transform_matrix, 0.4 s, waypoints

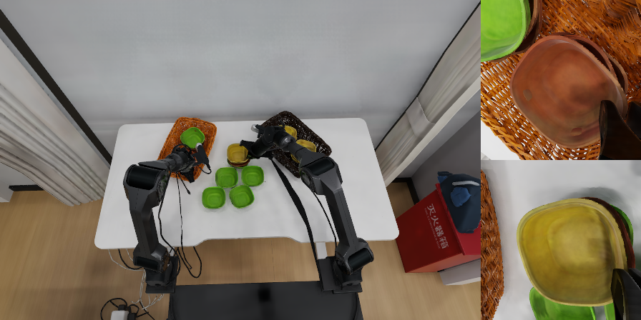R 450 1 84, 13 39 -91, -23 -88 -41, 3. L 393 262 89, 35 15 -92, -83 -41 -38, 15. Camera -188 31 1152, 50 1 -87, 0 -100 -1
right matrix: 0.966 -0.226 0.126 0.450 -0.258 -0.882 0.394 0.001 0.022 -0.413 -0.910 0.084; gripper: 0.003
left matrix: 0.436 -0.827 0.354 0.393 -0.900 -0.411 0.148 0.262 0.023 -0.383 -0.923 0.089; gripper: 0.015

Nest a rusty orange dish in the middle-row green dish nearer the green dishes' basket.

right matrix: 0.958 -0.261 0.122 0.448 -0.287 -0.878 0.382 -0.008 0.007 -0.401 -0.916 0.088; gripper: 0.016
left gripper: 0.000
